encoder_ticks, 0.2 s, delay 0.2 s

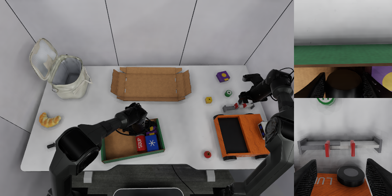R joints -22 120 -97 1 66 -30, 412 -471 99, 11 0 -99, 10 -99 1, 61. L joints -42 117 -76 1 51 -53, 286 51 29, 1 -1 -100, 19 -98 1, 46. Camera 10 19 856, 49 -1 -87, -1 -100 0
1794,3414,941,2064,2802,1711,61,1570,3379,1186,2058,2631,1450,46

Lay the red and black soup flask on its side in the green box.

1794,3414,941,2064,2802,1711,61,1568,3375,1193,2064,2625,1444,61
